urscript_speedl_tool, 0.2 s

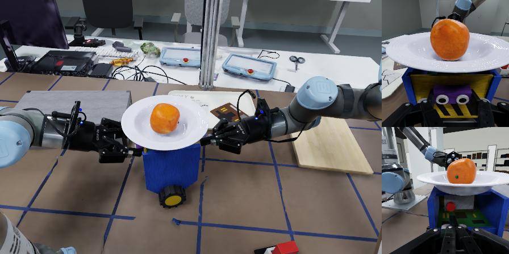R 57 468 485, -96 15 -24, -24 1 97, 0. L -123 471 471, 89 39 23, 25 0 -97, 60. Camera 642, 3 65 76, 100 -4 0

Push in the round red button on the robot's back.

speedl(in_tool([0.000, 0.001, 0.005, 0.00, 0.00, 0.00]), a=5) # right
rq_move(255) # right
speedl(in_tool([0.000, 0.000, 0.000, 0.00, 0.00, 0.00]), a=5) # left
rq_move(197) # left
